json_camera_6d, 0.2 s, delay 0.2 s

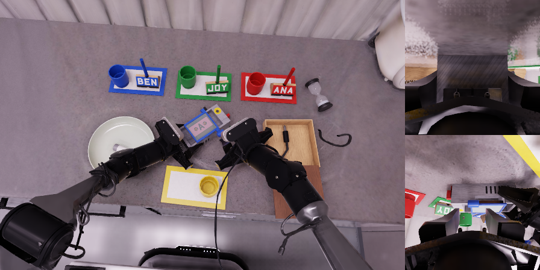R 77 11 706, -40 -31 87, -83 52 -20, 42. L -33 6 786, 71 -30 64, -59 -76 29, 70. Camera 762, 1 -35 -94
{"right": {"position": [0.077, 0.011, 0.706], "rotation": [0.393, 0.796, 0.461, -0.829, 0.523, -0.197], "gripper": 0.042}, "left": {"position": [-0.033, 0.006, 0.786], "rotation": [-0.395, 0.580, 0.713, -0.585, -0.757, 0.291], "gripper": 0.070}}

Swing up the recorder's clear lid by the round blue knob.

{"right": {"position": [0.076, 0.013, 0.706], "rotation": [0.394, 0.798, 0.456, -0.827, 0.524, -0.203], "gripper": 0.043}, "left": {"position": [-0.034, 0.006, 0.786], "rotation": [-0.405, 0.573, 0.713, -0.578, -0.764, 0.286], "gripper": 0.029}}
